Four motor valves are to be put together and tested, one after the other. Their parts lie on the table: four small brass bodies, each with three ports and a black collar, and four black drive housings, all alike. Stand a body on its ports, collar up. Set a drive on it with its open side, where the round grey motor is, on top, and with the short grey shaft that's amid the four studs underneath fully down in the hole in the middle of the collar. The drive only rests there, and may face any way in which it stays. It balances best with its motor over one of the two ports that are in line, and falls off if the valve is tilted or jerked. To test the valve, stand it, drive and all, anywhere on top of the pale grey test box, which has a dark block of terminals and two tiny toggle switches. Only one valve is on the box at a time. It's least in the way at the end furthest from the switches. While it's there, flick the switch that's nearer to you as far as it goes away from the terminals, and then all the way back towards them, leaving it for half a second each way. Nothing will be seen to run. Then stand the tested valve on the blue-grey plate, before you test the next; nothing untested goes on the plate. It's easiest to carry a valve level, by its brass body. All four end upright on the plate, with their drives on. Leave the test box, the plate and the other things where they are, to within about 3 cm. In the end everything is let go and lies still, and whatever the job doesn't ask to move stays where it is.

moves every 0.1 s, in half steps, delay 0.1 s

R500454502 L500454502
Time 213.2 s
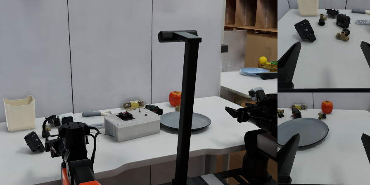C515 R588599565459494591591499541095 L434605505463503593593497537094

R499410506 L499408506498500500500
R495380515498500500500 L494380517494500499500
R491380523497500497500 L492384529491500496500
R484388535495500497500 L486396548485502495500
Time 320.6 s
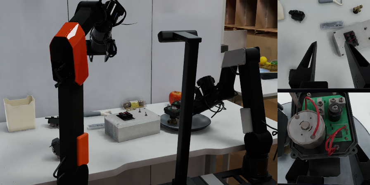C515 R541626613434555551561501579047 L459553550484565574598501521043

R498492502
R500494502
R500496502
hold
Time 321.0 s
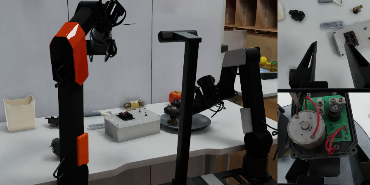C515 R541625614433554551561500579047 L459553550484565574598501521043

hold
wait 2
R500504500504500501508
R500510500510498500500
R501516496512498501500
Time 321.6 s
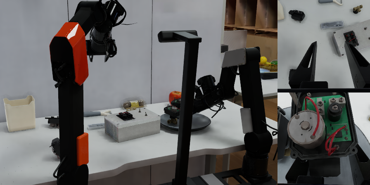C515 R541624614432551553561498579047 L459553550484565574598501521043

R501520494508500500500
R501518494
R501514496
R501512496
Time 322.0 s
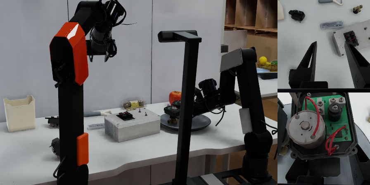C515 R541626614432547556561494579047 L459553550484565574598501521043

R500512498
R500512498
R501512496
R501512496
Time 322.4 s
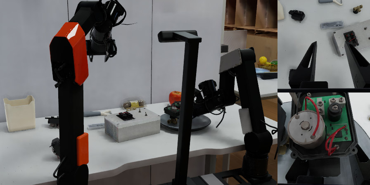C515 R541627614432548556560494579047 L459553550484565574598501521043

R500514498
R500512498498500498514
R501510496498500498511
R501510496498500498506
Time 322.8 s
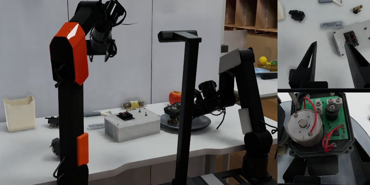C515 R541627614432547556560493579054 L459553550484565574598501521043

R501512494
R503514495
R503514495
R503512495
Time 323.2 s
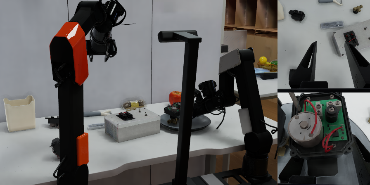C515 R541627615431546556560493579058 L459553550484565574598501521043

R501508496
R501506496
R500504498
hold
hold
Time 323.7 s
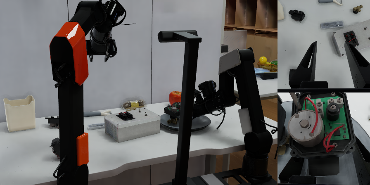C515 R541627614432547556560493579058 L459553550484565574598501521043

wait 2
R512492490
R525482481
R537470471
R542464468
R538462459496504499500
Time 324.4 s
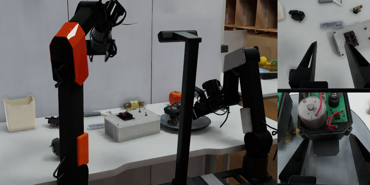C515 R545625610432548555560493580058 L459553550484565574598501521043

R531460451491504496500
R519454451489504494500
R512452455489506494500
R490444481491504494500
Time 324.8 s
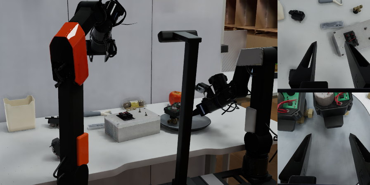C515 R551621601436555553562497578058 L459553550484565574598501521043

R474436509491504494500
R452428543495502497500
R438426560494502499500
R437442566496502499500
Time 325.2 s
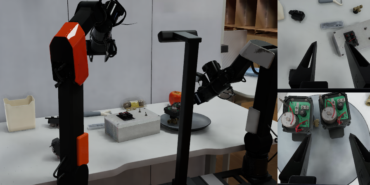C515 R548611601441563550564500576058 L459553550484565574598501521043

R442456561496502499500
R447464556
R466474536
R464480535500502500500
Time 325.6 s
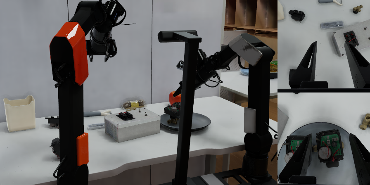C515 R536602613442565549566502575058 L459553550484565574598501521043

R455482539497502497500
R440478550496502499500
R435486545496504499500
R430492540496504499500
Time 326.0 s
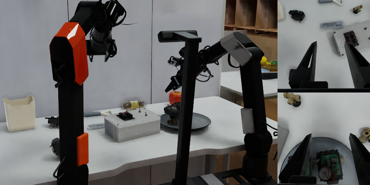C515 R529600619444568548567503574058 L459553550484565574598501521043

R429496534496502499500
R431510516495506497507
R431522497495508497507
R426530482495506497500
